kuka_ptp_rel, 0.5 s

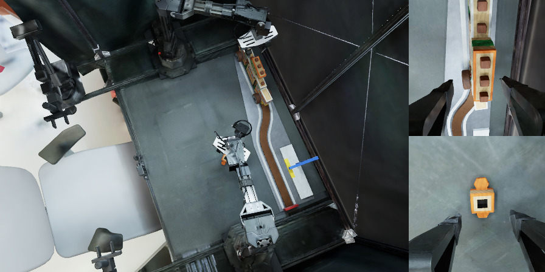R joints -11 14 11 1 64 40, 63 -74 72, 0 0 -100, 65 -76 0, 46. L joints 57 0 1 -1 87 -124, 305 261 222, 4 -4 -100, 100 1 4, 47. Camera -107 -197 1349, 8 18 -98, 93 -37 1

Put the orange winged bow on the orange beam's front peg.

R: PTP_REL {A1 0.03, A2 4.76, A3 3.60, A4 -0.03, A5 -8.35, A6 -0.04}
R: GRIP(46.9)
L: GRIP(47.0)
